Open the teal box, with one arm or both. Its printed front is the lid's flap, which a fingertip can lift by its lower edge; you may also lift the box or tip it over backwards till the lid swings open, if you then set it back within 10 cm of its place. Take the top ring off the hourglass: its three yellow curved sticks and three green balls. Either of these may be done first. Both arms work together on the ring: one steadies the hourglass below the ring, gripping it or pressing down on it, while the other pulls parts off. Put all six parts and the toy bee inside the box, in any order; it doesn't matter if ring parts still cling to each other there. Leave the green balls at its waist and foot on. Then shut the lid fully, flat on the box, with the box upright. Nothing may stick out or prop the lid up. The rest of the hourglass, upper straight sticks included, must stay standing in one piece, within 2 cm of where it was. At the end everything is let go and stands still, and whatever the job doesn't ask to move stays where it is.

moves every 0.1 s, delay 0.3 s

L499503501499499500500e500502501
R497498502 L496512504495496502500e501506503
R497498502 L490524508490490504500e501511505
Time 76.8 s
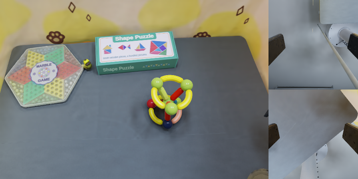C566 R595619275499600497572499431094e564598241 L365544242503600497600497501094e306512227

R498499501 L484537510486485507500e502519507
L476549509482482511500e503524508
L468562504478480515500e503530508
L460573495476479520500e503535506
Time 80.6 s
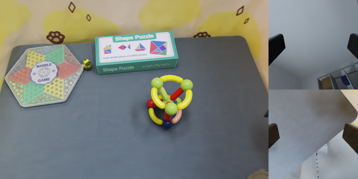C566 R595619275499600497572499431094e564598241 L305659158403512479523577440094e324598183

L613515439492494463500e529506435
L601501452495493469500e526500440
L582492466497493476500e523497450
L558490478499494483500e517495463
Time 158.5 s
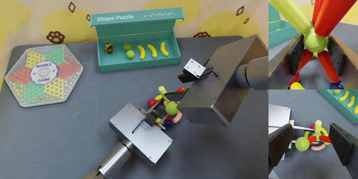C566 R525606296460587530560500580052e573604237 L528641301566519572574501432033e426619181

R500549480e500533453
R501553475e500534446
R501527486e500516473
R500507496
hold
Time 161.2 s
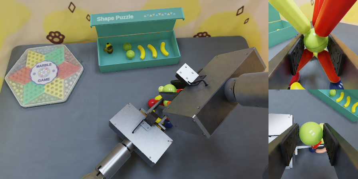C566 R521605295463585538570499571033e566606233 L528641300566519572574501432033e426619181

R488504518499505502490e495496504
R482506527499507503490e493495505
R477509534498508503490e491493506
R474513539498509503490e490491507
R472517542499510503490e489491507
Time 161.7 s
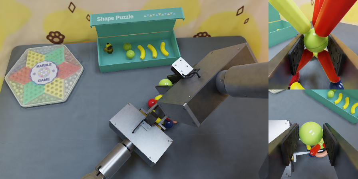C566 R517607302463584539575502566033e564605234 L528641300566519572574501432033e426619181

R470522545499511503490e487490507
R470527545499512502490e486489507
R470531543500512501490e486488507
R471533542502511500490e486488507
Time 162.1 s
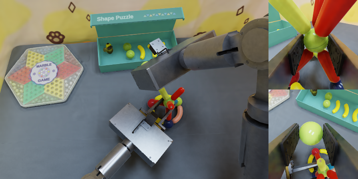C566 R505615321466584543584508553033e560601237 L528641300566519572574501432033e426619181

R474536539503511499490e486487507
R476536536503510499490e485487506
R480537531504508499490e486487505
R483535526505507499490e487489504
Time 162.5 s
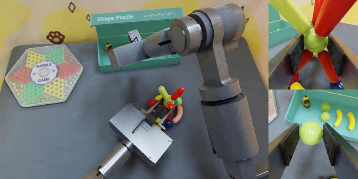C566 R493630339474583550593507537033e554596240 L528641300566519572574501432033e426619181

R487532522505506499490e488489504
R489530518505505499490e489489504
R491526514505503498490e490490503
R495523510504502499490e492492503
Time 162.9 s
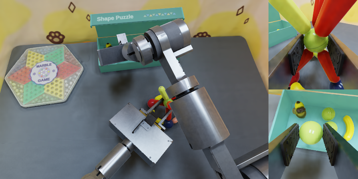C566 R486645351481579558596504526033e548591242 L528641300566519572574501432033e426619181

R496517508504502499490e494494502
R498512505e495495501
R499506503e498498500
Re500501499
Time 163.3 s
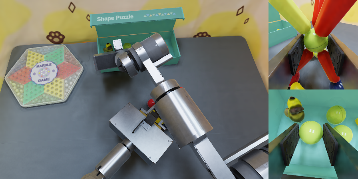C566 R484656356485576563598500522033e545587243 L528641300566519572574501432033e426619181

hold
hold
hold
hold
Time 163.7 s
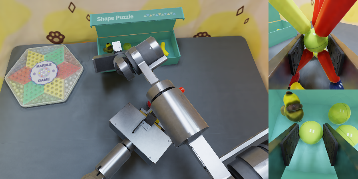C566 R483657356486575564598500522033e543586244 L528641300566519572574501432033e426619181

R500500500501500500520
R500500500501500500520
R501500500500500500514
hold
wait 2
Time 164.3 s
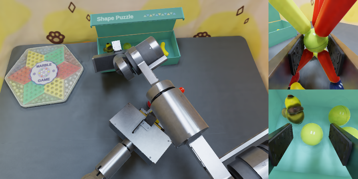C566 R483656357486575565598499522052e543586244 L528641300566519572574501432033e426619181

R501492496
R502483493
R508474488499499500500
R513466484498498500500
R523471483497498499500
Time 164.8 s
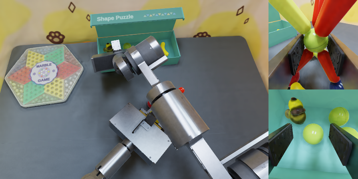C566 R482652355485575565597500523052e545589242 L528641300566519572574501432033e426619181

R530474484497498499500
R534478484497498499500e532515503
R534477486498497500500e534511506
R536478485498497499500
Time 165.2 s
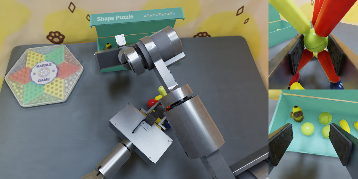C566 R491639348484577562597499526052e552595240 L528641300566519572574501432033e426619181

R535477485497498499500
R535480485497498499500
R534477486498498499500
R534477485497498499500e526500508
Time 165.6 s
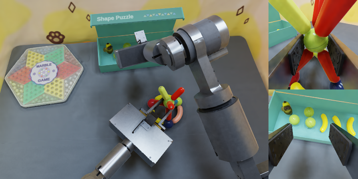C566 R505629341482580558595499530052e564600241 L528641300566519572574501432033e426619181

R535477485497498499500e527499508
R536478485498497499500
R534478485498497499500
R535477485497498499500
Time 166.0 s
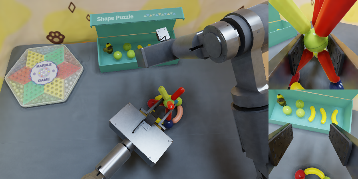C566 R520620334482583553594499533052e573600243 L528641300566519572574501432033e426619181

R534477486497498499500
R521486492
R506496498
hold
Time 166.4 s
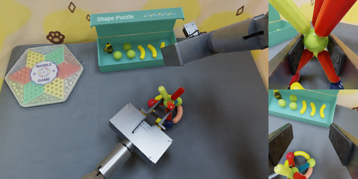C566 R534610328481585549593500537052e581599246 L528641300566519572574501432033e426619181

hold
hold
L500500500500500500540
L500500500500500500540
L500500500500500500540
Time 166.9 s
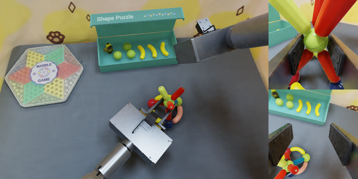C566 R537608328481585550593499536052e584598247 L528641300566519572574501432033e426619181

L500500500500500500521
L500500500500500500508
hold
hold
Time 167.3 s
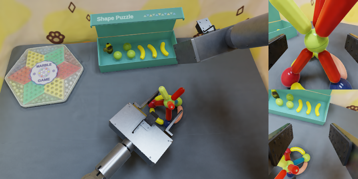C566 R537608328481585550593499536052e584598247 L528641301566519572574501432092e426619181

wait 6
L487501496497495498500e495502490
L459501484491485493500e482506466
L439501470487479490500e474506449
L450500471489483491500e478502456
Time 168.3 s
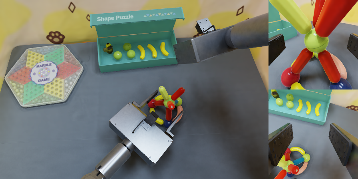C566 R537608328481585549593499536052e584598247 L525641300564520574576497435093e424619177

L480502484494493496500e491500480
L496501496
hold
hold
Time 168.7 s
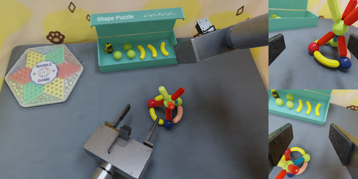C566 R537608328481585549593499536052e584598247 L506642291548525584587481455093e417621165

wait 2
L498498507500498499500e502500505
L493495525498494496500e503501520
L487490546495489492500e503502540
L481483562493485489500e503501557
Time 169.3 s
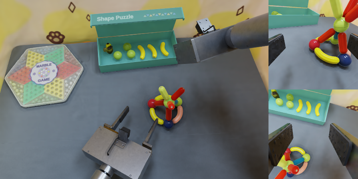C566 R537608328481585549593499536052e584598247 L506641292548525584588480456093e417621168

L476475573492482487500e504496570
L472470577491480486500e505489577
L471464574492480486500e505482579
L470461567493479486500e505475576
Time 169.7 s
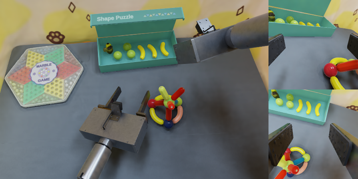C566 R537608328481585549593499536052e584598247 L497635317532528591590462480093e418620187

L471461556494480488500e505471567
L474463545495483490500e504471557
L480470531497487493500e503475542
L488480518499493496500e502484524
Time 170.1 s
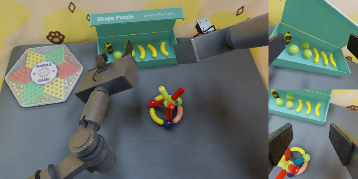C566 R537608328481585549593499536052e584598247 L484621345509535593581444513093e420612216

L496491507e501494509
hold
hold
hold
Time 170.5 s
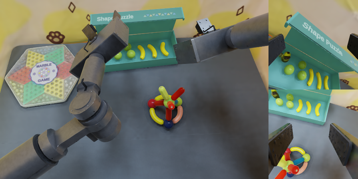C566 R537608328481585549593499536052e584598247 L479611354501537593575438524093e421605230

hold
L502505507e501496505
L504516522e500488516
L501522534e499482524
L497516529e499485520
L498505514e500492509
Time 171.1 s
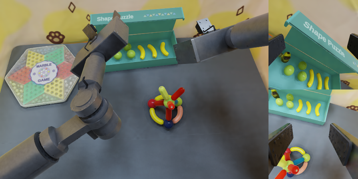C566 R537608328481585549593499536052e584598247 L480616358501537593574438525093e421603232

L499500503
hold
hold
hold
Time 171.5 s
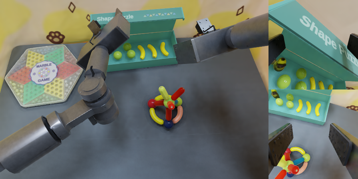C566 R537608328481585549593499536052e584598247 L479620365500537593575438525093e421599237

hold
L503506488e499507492
L506517464500500498500e496521474
L506520458499500497500e494524469
L503511478e497512485
L500504495
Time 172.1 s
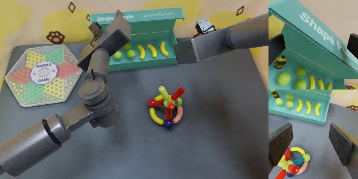C566 R537608328481585549593499536052e584598247 L481622358502537593574437524093e421601234

hold
hold
hold
hold
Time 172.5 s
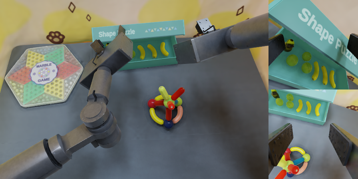C566 R537608328481585549593499536052e584598247 L482626352502538592573436525093e420606229

hold
L501509491500499499500e499505493
L504524475500499497500e498513479
L505528470e498515475
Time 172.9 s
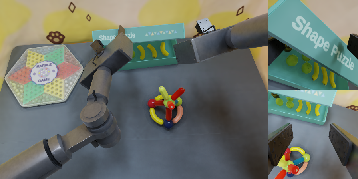C566 R537608328481585549593499536052e584598247 L482626352502538592573436525093e420607227

L502516484e499508487
L500503497
hold
hold
